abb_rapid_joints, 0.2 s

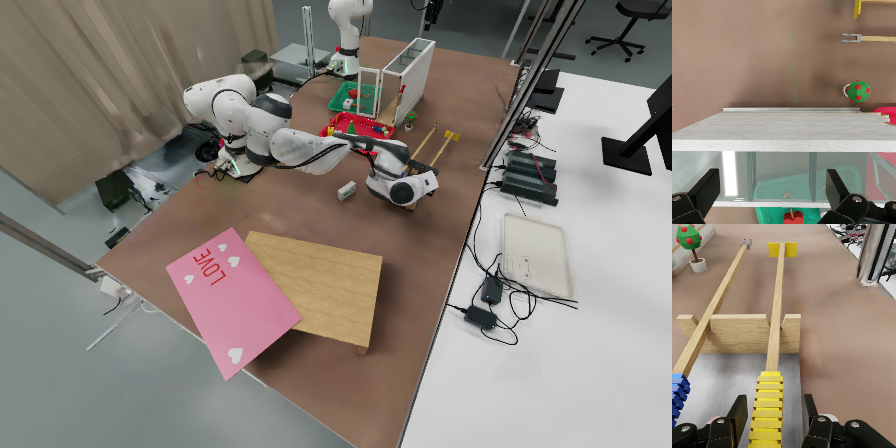R joints -33 79 57 -70 -5 130 -94, 758 -317 59, 4 79 -61, 100 -5 0, 50. L joints -48 2 22 -99 0 100 -22, 519 291 403, -1 1 -100, -4 -100 -1, 87. Camera 846 -1158 864, -30 51 -81, 87 48 -2
T_ROB_R: MoveAbsJ [-32.7,79.5,57.2,-69.6,-5.0,129.8,-94.3], vmax, fine, tool0;
T_ROB_R: g_MoveTo 50.3;
T_ROB_L: MoveAbsJ [-47.5,1.6,22.0,-99.3,-0.1,99.9,-22.0], vmax, fine, tool0;
T_ROB_L: g_MoveTo 87.2;

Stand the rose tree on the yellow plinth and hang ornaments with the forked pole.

T_ROB_R: MoveAbsJ [-41.6,72.1,60.0,-83.7,-2.9,132.5,-92.2], vmax, fine, tool0;
T_ROB_L: g_MoveTo 87.6;
